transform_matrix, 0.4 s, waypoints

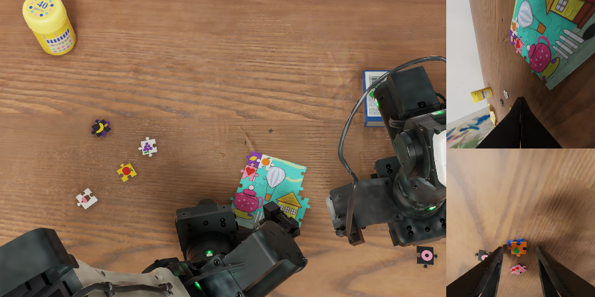R 275 -160 18, 0 0 -100, 96 27 0, 43. L 277 79 31, 80 15 -58, -57 -14 -81, 0. Camera 5 1 850, 39 7 -92, 6 -100 -5
right matrix: -0.266 0.964 0.000 0.275 0.964 0.266 0.004 -0.160 0.004 0.001 -1.000 0.018; gripper: 0.043
left matrix: 0.204 -0.569 0.797 0.277 -0.979 -0.139 0.151 0.079 0.024 -0.811 -0.585 0.031; gripper: 0.000

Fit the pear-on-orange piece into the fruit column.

right matrix: -0.257 0.966 -0.014 0.273 0.966 0.257 0.000 -0.158 0.004 -0.014 -1.000 0.014; gripper: 0.044
left matrix: 0.201 -0.569 0.798 0.277 -0.979 -0.138 0.149 0.079 0.025 -0.811 -0.585 0.031
